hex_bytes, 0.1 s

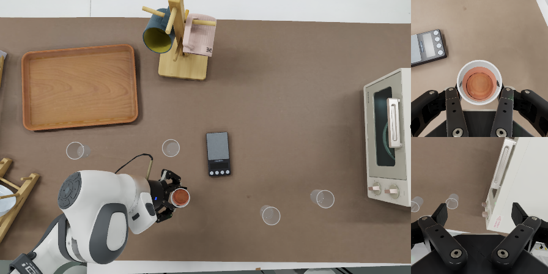R 436 492 68, 5 100 -8, 98 -3 22, 87. L -70 789 -103, 53 83 -14, -23 -2 -97, 50. Camera 865, 0 100 9, 100 0 0

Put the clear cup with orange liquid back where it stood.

80080080080080080000F7D880D8298008008006A6
